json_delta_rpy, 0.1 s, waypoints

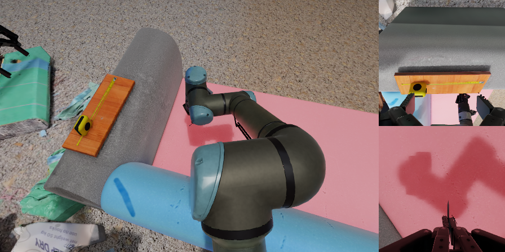R 684 102 163, 0 0 -100, -55 -84 0, 4. L 542 636 534, -1 -62 -79, 100 0 -1, 87. Camera 196 6 1024, 46 11 -88, 24 -97 0

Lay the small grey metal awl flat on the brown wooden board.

{"right": {"position": {"x": -49.3, "y": 113.6, "z": 124.7}, "rotation": {"roll": 0.0, "pitch": 0.1, "yaw": 0.4}, "grip": 0.00}, "left": {"position": {"x": -0.5, "y": -0.2, "z": -0.3}, "rotation": {"roll": -0.1, "pitch": -0.2, "yaw": -0.1}, "grip": 1.00}}
